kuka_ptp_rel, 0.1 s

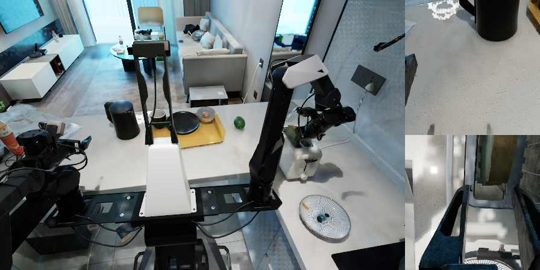R joints -78 99 -51 34 43 -82, 159 -551 201, 42 3 -91, 11 -99 2, 31. L joints 2 0 -1 -3 -3 8, 148 329 282, 97 -3 -24, -6 -99 -11, 101. Camera -445 -89 777, 75 -6 -65, -8 -100 1

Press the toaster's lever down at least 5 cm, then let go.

R: PTP_REL {A1 -3.15, A2 2.00, A3 -0.82, A4 1.90, A5 0.20, A6 -4.78}
R: GRIP(31.3)
